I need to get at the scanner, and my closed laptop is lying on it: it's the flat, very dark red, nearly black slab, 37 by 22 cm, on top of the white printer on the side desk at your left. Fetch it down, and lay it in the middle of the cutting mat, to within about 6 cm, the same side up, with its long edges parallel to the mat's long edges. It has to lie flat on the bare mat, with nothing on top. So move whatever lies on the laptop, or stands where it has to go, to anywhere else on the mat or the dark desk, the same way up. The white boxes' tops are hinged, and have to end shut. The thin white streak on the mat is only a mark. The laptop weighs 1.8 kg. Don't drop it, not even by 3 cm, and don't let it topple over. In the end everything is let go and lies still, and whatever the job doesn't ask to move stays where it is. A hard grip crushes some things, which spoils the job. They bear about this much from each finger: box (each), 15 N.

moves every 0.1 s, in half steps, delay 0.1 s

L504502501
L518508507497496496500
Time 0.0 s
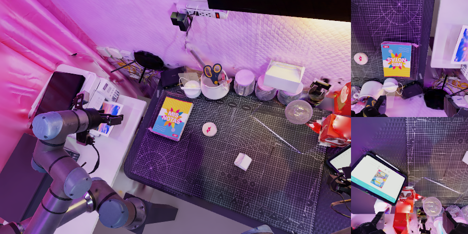C563 R577695268517588543407500537088 L382692339517587546406501534088

L537516513494494491500
L561528523489488486500
L589542530484484481500
L615556535479478475500
L639572537474474472500
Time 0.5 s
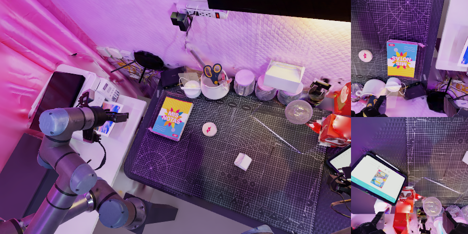C563 R577695268517588543407500537088 L389695341520588543405507530088

L660586537469468467500
L677602534463464466500
L692616527459460465500
L703630519453456464500
L711642507449454465500
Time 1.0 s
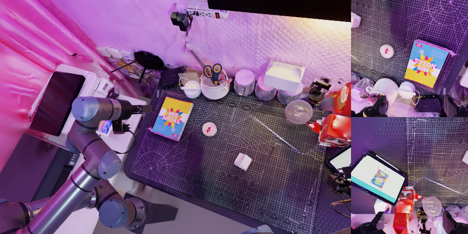C563 R577695268517588543407500537088 L413708347529590532404526511088

L713654494443452468500
L663622490457462476500
L661630478453462478500
L658638466450460481500
L668654452444456482500
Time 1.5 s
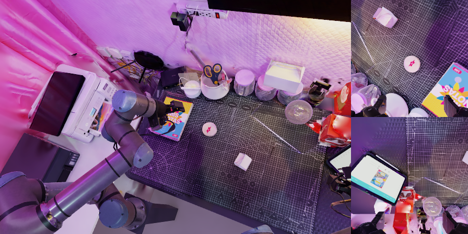C563 R577695268517588543407500537088 L441728346537591516410540481088

L671668437438452485500
L667676424435450488500
L657676413433450492500
L641674406434452496500
L626668401437454500500
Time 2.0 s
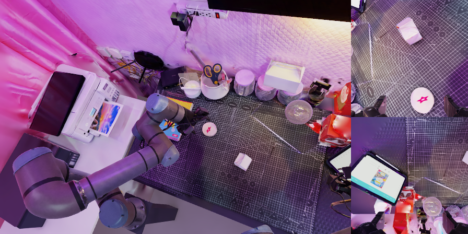C563 R577695268517588543407500537088 L466753337543590497422535448088

L607658398440456503500
L591646399444460506500
L576630404450464507500
L561614413457470508500
L547596424463474507500
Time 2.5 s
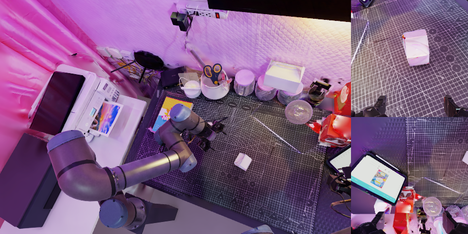C563 R577695268517588543407500537088 L482776323544587480436515424088

L535576438471480506500
L524556455478486504500
L515536471486490503500
L507522482492494501500
L504512491
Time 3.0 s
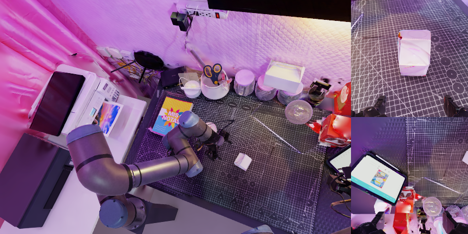C563 R577695268517588543407500537088 L487786314545585472444502417088

L501506494
L502504498
L502502498
hold
hold
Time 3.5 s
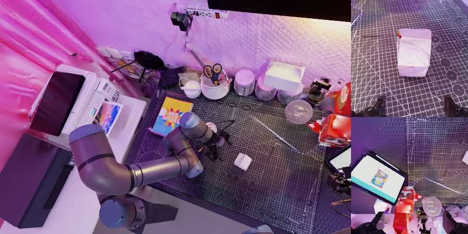C563 R577695268517588543407500537088 L487787313545585471445500416088

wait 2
L507504497500502500460
L513510493500502500460
L521516490500502500460
L526518489
L530520488500500500460
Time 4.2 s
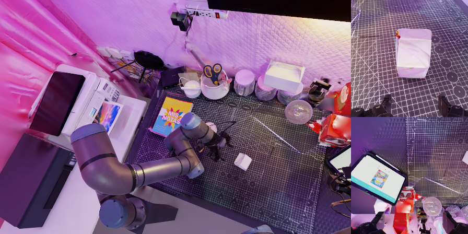C563 R577695268517588543407500537088 L489789312544585471445500417067

L530522488500500500461
L532522486500500500473
L532522486500500500473
L535518483500500500485
L537512481
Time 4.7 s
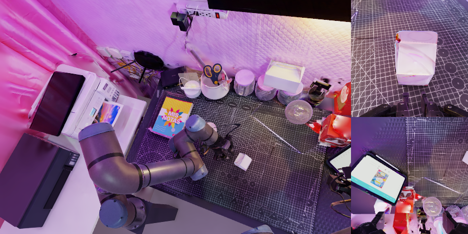C563 R577695268517588543407500537088 L493792310544585470445500417021

L540506476500498500500
L540502476
L540500474500490500500
L540500472500484500500
L540500472500480500500
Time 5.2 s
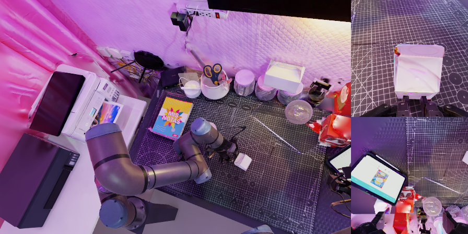C563 R577695268517588543407500537088 L499793307544585471446499416020

L537500471500476500500
L538500473500478500500
L538500473500480500500
L540500474500484500500
L540500476500486500500
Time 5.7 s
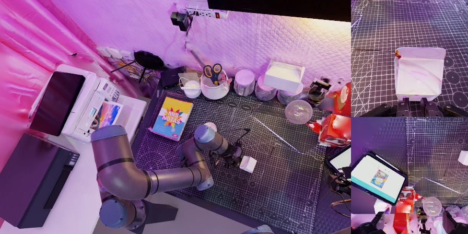C563 R577695268517588543407500537088 L505793302547585476455499411020

L543500478500490500500
L545498479502494500500
L545498481
L545498481
L545498481
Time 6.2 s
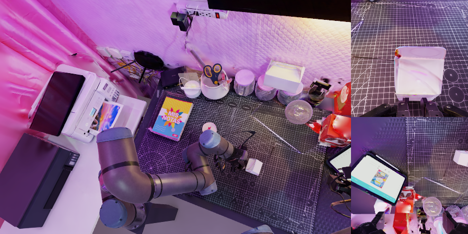C563 R577695268517588543407500537088 L511793299548585478460500409020

L545498481
L545500481
L545500481
L545500481
L545500481
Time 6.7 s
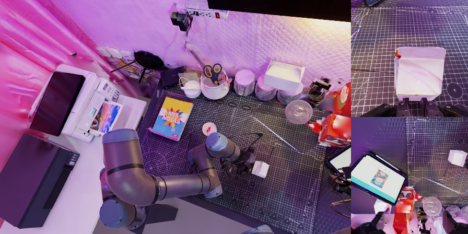C563 R577695268517588543407500537088 L518793296548585479460500408020

L545500481
L546500483
L546500483
L545498481
L536498485
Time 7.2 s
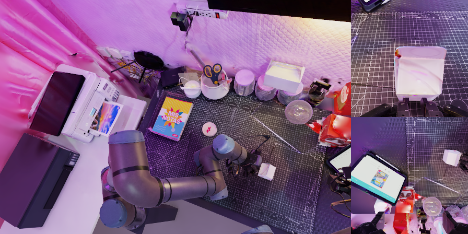C563 R577695268517588543407500537088 L524793293548585479460500408020

L530498488
L527500491
L521500492
L517500495
L487460507
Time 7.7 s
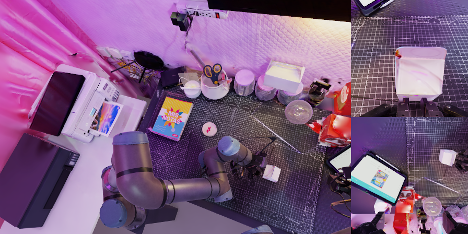C563 R577695268517588543407500537088 L529793291548585479460500408020

L457422520
L432398541503506504518
L415386559508514509518
L408392572513524514540
L403400581517530517540
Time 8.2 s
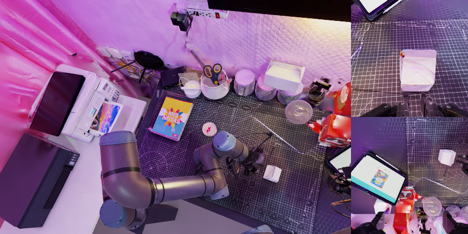C563 R577695268517588543407500537088 L523783295546586479458500409027

L403406588520536521540
L403408592522538520540
L426430573517530517536
L448450550512520510527
L471470530507512507516
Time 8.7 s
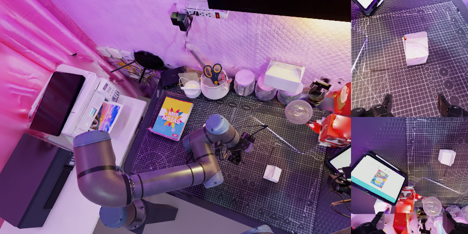C563 R577695268517588543407500537088 L509770307534592480443504418075

L485482517503506504510
L494490509
L497492507
L499494504
hold
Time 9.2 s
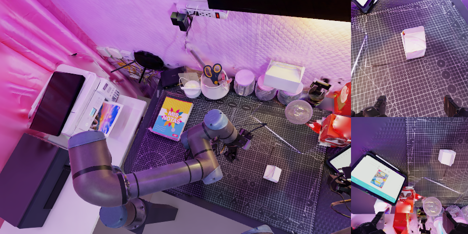C563 R577695268517588543407500537088 L507768309531593481439504421088

hold
hold
hold
hold
hold
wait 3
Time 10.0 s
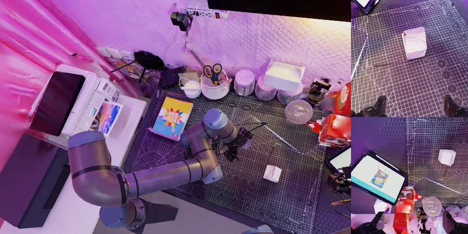C563 R577695268517588543407500537088 L507767310531593481440504420088

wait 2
L495506505502502500500
L481512526507506503500
L460524556516514507500
L434536592523522512500
L405546620528532519500
L380552643531540525500
L360554655532548529500
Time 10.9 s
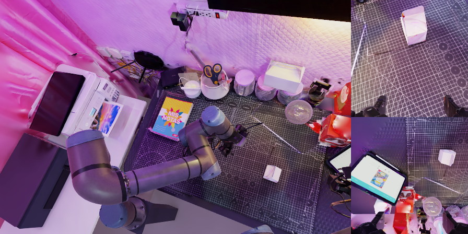C563 R577695268517588543407500537088 L500771319526596486433508426088

L348552655530552531500
L343548648527552534500
L350542632522550532500
L366532611516544530500
L398522582510534522500
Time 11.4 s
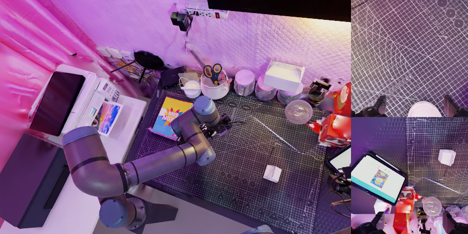C563 R577695268517588543407500537088 L478779341508600497415505447088

L431514554507522515500
L459508532504512509500
L479504516501506504500
L490502510
L495500505
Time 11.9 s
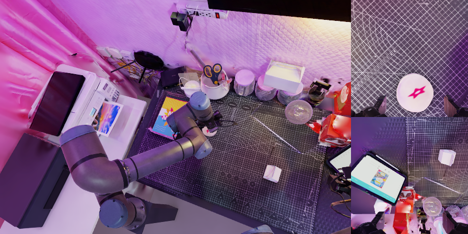C563 R577695268517588543407500537088 L468781348500600500410500457088

L499498504
hold
hold
hold
hold
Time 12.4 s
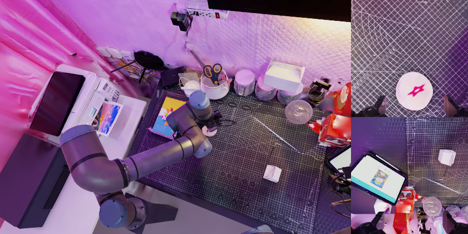C563 R577695268517588543407500537088 L467781349500600499409500458088

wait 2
L498514498
L498526498
L498536498
L495536497
L495540497
L496542499
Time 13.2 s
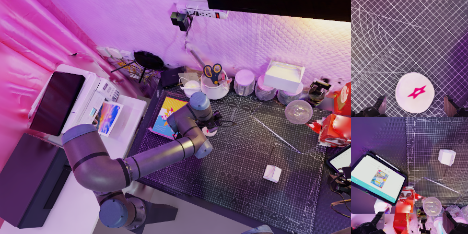C563 R577695268517588543407500537088 L467784349500600499409500458088

L496544499
L498546498
L498548498
L498546498
L498544498
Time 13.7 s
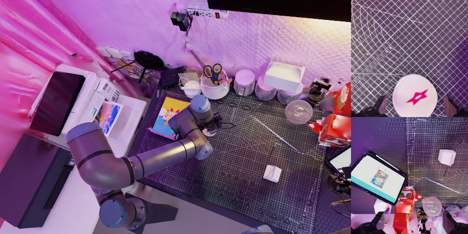C563 R577695268517588543407500537088 L467791349500600499409500458088

L498536498
L498526498
L498518498
L498514500
L498510500500500500460
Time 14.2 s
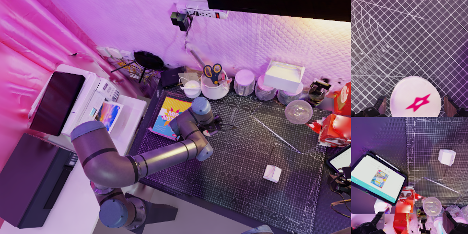C563 R577695268517588543407500537088 L467796349500600499409500458088

L498506500500500500460
L498504500500500502460
hold
L498500498500500502460
L498498498500500502460
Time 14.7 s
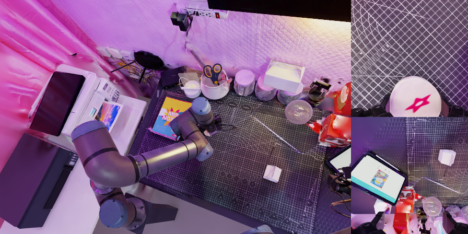C563 R577695268517588543407500537088 L467796349500600499409500458075

L498498498500500500460
hold
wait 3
L489460496
L476422492
L444404482
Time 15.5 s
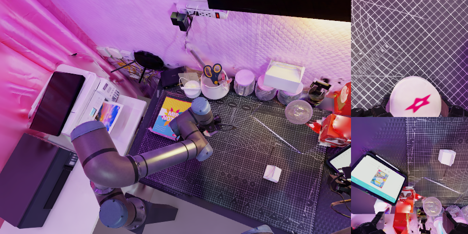C563 R577695268517588543407500537088 L466795349500600499409500458074

L418400475
L394404467
L381410463
L373412461
L370414459
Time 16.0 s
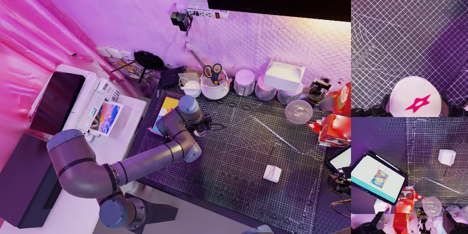C563 R577695268517588543407500537088 L454780345500600499409500458074

L400436468
L431458478
L461478487
L480490494
L491496498
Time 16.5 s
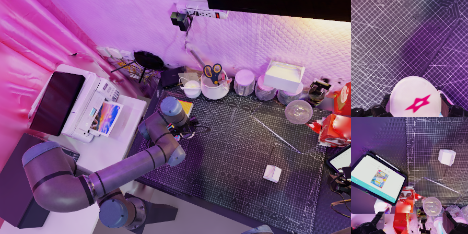C563 R577695268517588543407500537088 L441771341500600499409500458074

L496498499
hold
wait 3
L494504499502502500490
L473510499502510500490
L442520495502520500490
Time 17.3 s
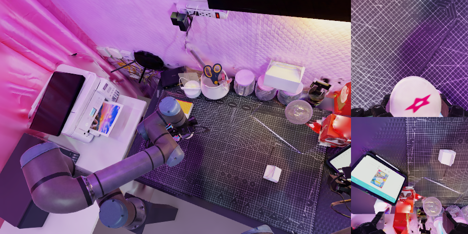C563 R577695268517588543407500537088 L439771340500600499409500458074

L406532489500534500490
L372542479500546500490
L343554469500556500490
L325562458500562500490
L315568447500566500490
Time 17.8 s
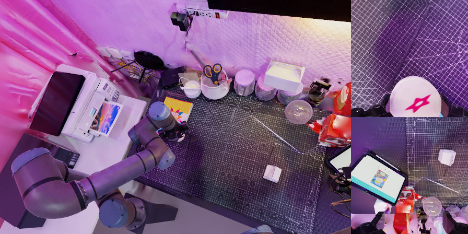C563 R577695268517588543407500537088 L425776338500600500403500475074

L313570438500568500490
L322568432500566500490
L341562432500560500490
L368552437500550500490
L401540452502538500490
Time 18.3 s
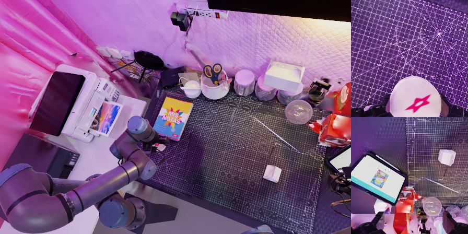C563 R577695268517588543407500537088 L398786329500600499400500509074

L437526467502524500490
L464516480502514500490
L482508491500508500490
L491504496
hold
